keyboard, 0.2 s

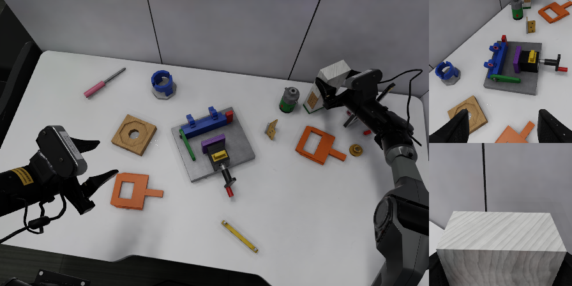R 305 721 485, -43 27 86, 90 1 44, 70. L -202 551 196, 53 66 53, 56 19 -80, 56. Camera 870, 0 92 38, 100 0 0

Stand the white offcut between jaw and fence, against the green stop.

R> r16 i1 e1 j1 x42 L> d26 r3 w10 k1 e4 l3 z3
